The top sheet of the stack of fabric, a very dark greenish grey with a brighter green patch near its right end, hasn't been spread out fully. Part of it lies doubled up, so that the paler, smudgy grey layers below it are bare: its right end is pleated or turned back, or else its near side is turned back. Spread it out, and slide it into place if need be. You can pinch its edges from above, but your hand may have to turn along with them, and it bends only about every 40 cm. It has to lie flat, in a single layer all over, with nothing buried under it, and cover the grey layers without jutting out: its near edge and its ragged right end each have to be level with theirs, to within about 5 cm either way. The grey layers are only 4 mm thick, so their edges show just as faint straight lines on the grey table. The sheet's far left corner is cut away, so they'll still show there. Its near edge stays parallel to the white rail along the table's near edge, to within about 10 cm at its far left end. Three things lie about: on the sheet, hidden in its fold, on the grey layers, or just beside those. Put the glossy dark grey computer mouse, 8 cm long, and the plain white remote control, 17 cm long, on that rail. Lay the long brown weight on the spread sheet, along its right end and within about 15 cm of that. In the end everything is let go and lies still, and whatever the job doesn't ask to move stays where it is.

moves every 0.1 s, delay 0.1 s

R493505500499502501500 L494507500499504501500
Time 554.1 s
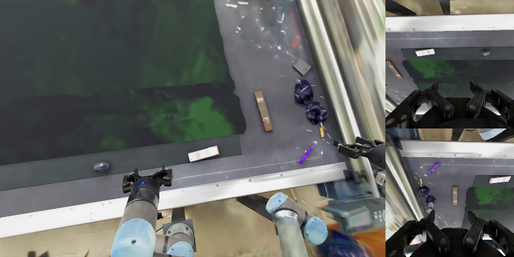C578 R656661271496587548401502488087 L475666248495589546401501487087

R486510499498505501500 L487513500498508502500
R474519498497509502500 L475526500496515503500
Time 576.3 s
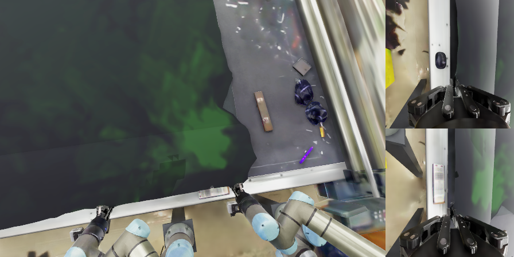C578 R569737221495595530488469594008 L419737200496595530487469594009

R491536540497500500492 L491535541
R491532543497500500492 L490531544497500500490
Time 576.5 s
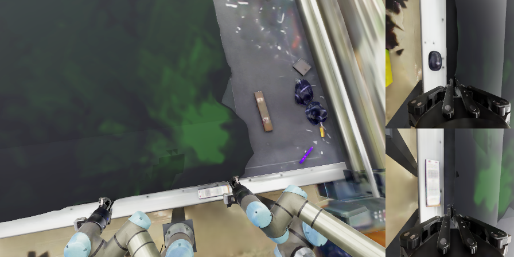C578 R568746229496596528488471595008 L417746209496596528487471595009

R490530544497500499492 L489529545497500500490
R490527545497500499492 L489526546497500500490
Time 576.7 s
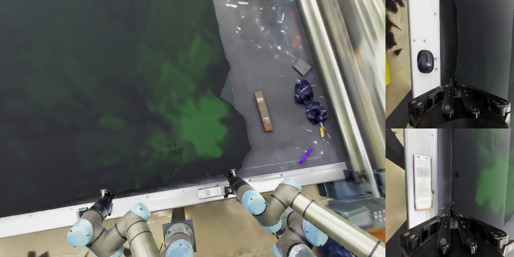C578 R566752237496596527488473596008 L415751217496596527487473595009

R490527544 L490525545498500499490
R492522539498500500492 L491521540498500500490
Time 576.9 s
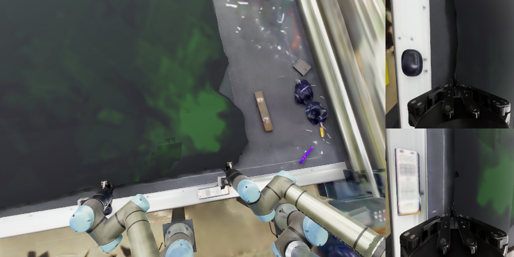C578 R564756245497597525487475596008 L414756225497597525487475596009

R493518534498500500492 L492517535
R495511524 L494510526499500500490
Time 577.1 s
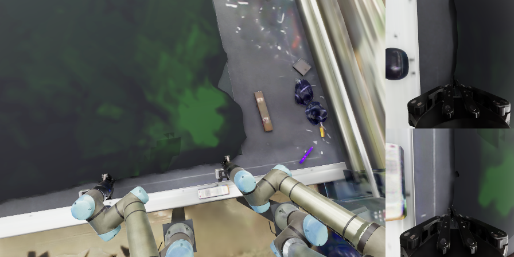C578 R563760253497597524487476596008 L412760232497597524487476596009

R496508519 L496507520
R498504509 L498503510
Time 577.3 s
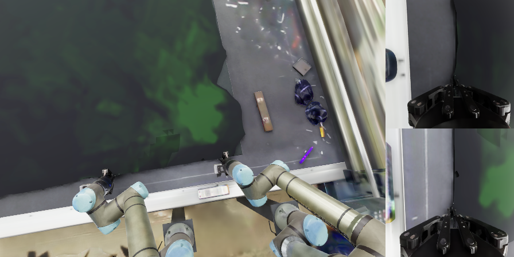C578 R562762257497597523487477596008 L411762236497597523487477596009

R499503504 L499501505
hold
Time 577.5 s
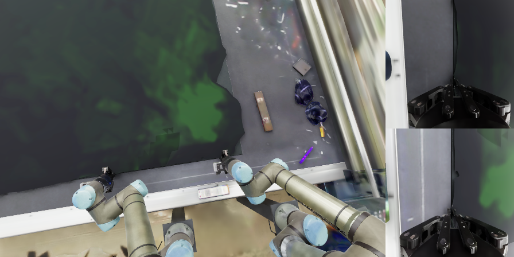C578 R562763259497597523487477596008 L411763238497597523486477596009

hold
hold
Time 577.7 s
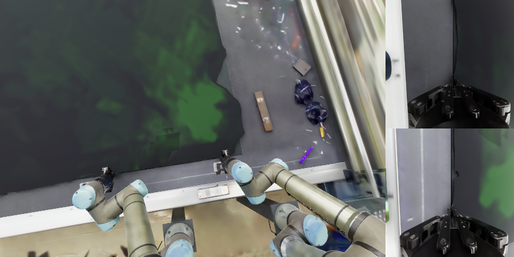C578 R562763259497597523487477596008 L411763238497597523486477596009

hold
R500500499499500500526 L500499501499501500526
R500499499499500500526 L500499501499501500526
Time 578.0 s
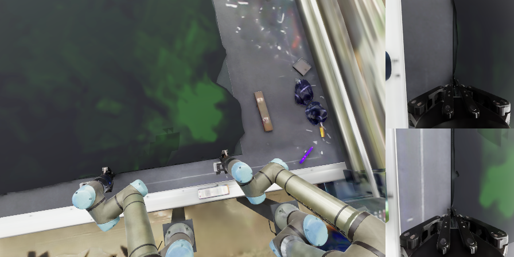C578 R562763259497597523487477596008 L411762238497597523487477596009

R501498499499500500526 L500498501500500500526
R500496502500500500516 L500498499500500500515
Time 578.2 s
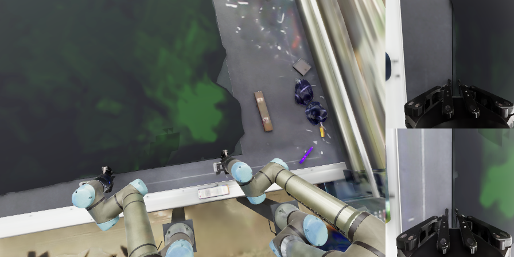C578 R562763258497598522487478597024 L411762239497597522487477597026

R500488502 L501490499
R499481501 L501484499
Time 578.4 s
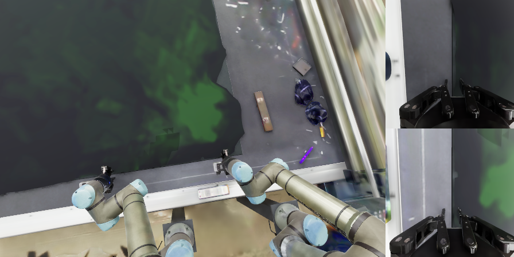C578 R562762258497598522487478597034 L411762239497597523487477596035

R502466503501500500505 L500469499500500500519
R503458505501499500505 L500461499500500500519
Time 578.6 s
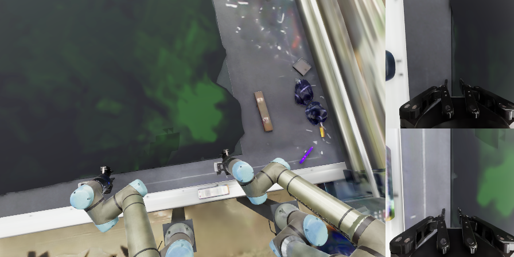C578 R562759258497598521487478597034 L411758238497597522487477597035

R516454519500487499516 L501448496500500500540
R528458531498476497511 L501443494500500500538
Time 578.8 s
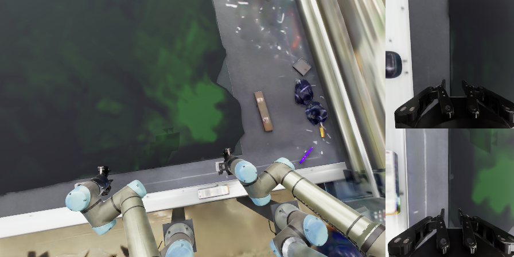C578 R563751259497598522486478596039 L411750238497597523487477597051

R542474545497467496522 L501446491500500500533
R546488549497467496512 L501453489500500500522
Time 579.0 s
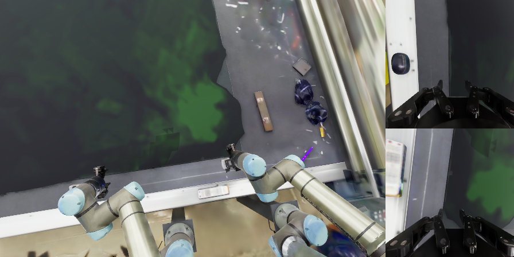C578 R569744265495598519469480593049 L411740237497597523487477597072

R550500552497467496522 L502467490500500500509
R549502552497467496513 L502475491
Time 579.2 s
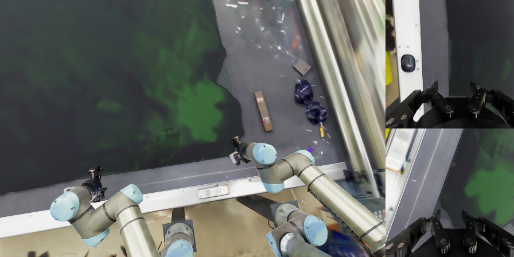C578 R578743274494598516450483585060 L411732235497597523487477596087

R549503552497466496523 L501489495
R549504552497466496513 L500495497
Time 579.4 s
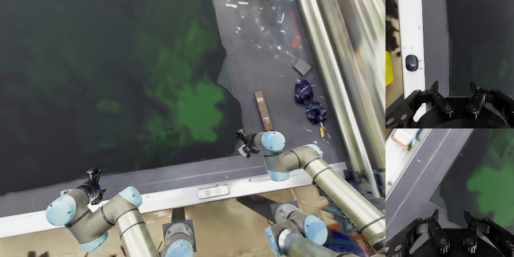C578 R587743283494599513433486573071 L412728234497597523487477596087

R550503552498466496515
R550503553498467496508
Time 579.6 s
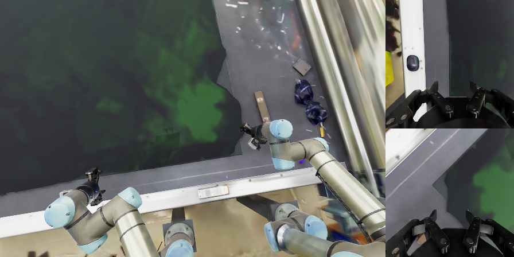C578 R596744293494599510418489556082 L411727234497597523487477596087

R550503552497467496500
R550504552497467495500
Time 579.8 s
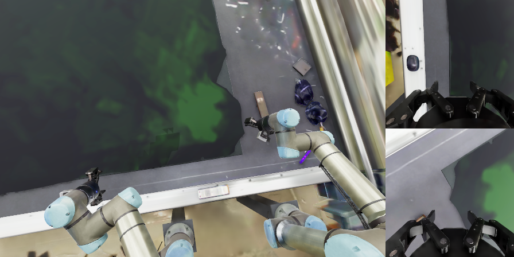C578 R605744302494600507408492538087 L412727233497597523487477596087

R550504551497467495500
R549504550497468496500
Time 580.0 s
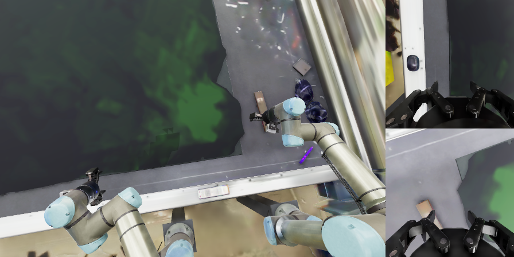C578 R614745311496600504402495518087 L412728233497597523487477596087

R542503543497472497500
R536502537498476497500
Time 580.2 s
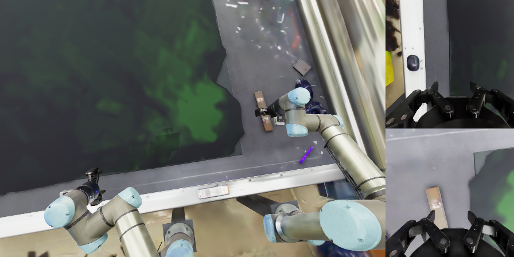C578 R623746320498600501400498498087 L412728233497597523487477596087

R525501526499485498500
R520501520500492498500
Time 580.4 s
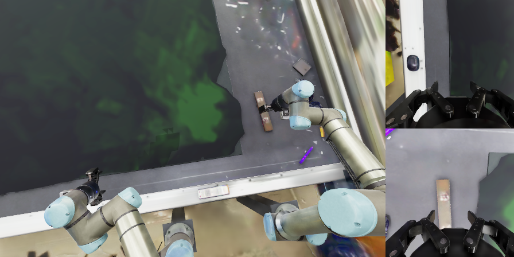C578 R629746326499600500401499484087 L412728233497597523487477596087

R510501509
R505500504
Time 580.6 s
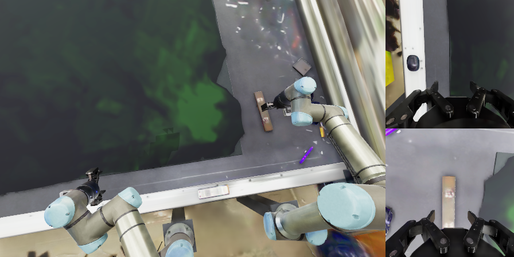C578 R632746329500600500402500480087 L412728233497597523487477596087

hold
hold
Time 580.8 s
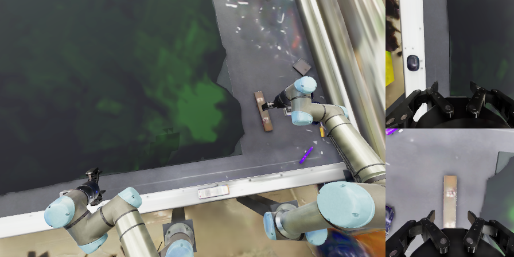C578 R632747329500600500402500480087 L412728233497597523487477596087

hold
R501507503
R500514504
R500527505500501501493
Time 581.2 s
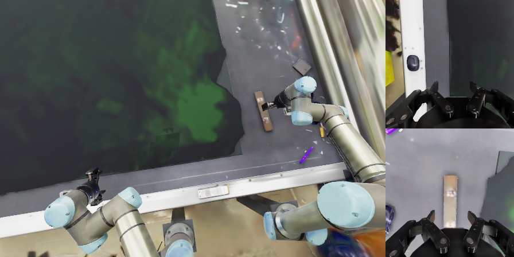C578 R632748330501600500402501480087 L412728233497597523487477596087

R499535503499502501493
R499539502499502501489
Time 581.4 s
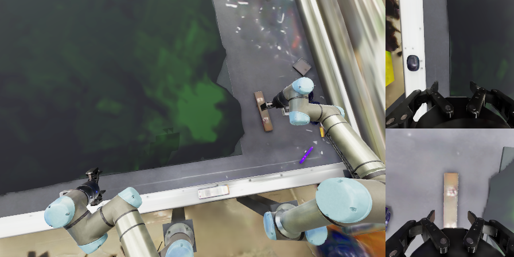C578 R632752331500600500402500481084 L412728233497597523487477596087

R499538501499501500495
R499530499500500500494
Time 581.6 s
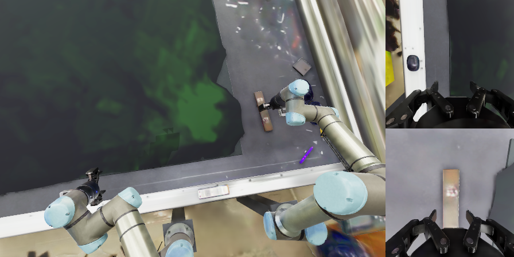C578 R632759331500600500402500482079 L412728233497597523487477596087

R499523499
R499512499500500500460
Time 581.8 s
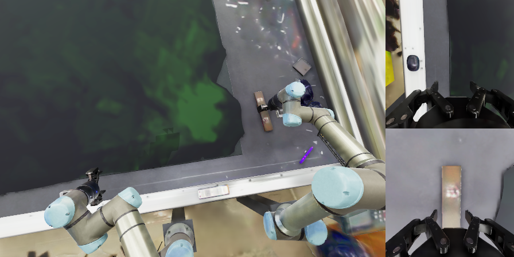C578 R632764331500600500402500482076 L412728233497597523487477596087

R499506499500500500460
R499502499500500500460
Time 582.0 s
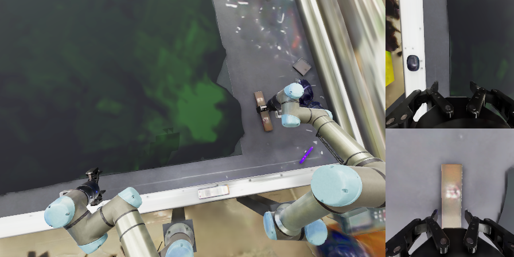C578 R632766331500600500402500482067 L412728233497597523487477596087

R499501499500500500460
R499501499499500500460
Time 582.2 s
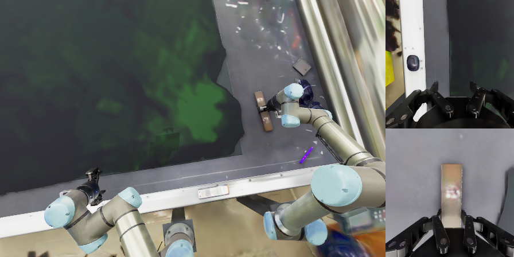C578 R632766331500600500402500482053 L412728233497597523487477596087

R499501499499500500460
R499491499500500500460
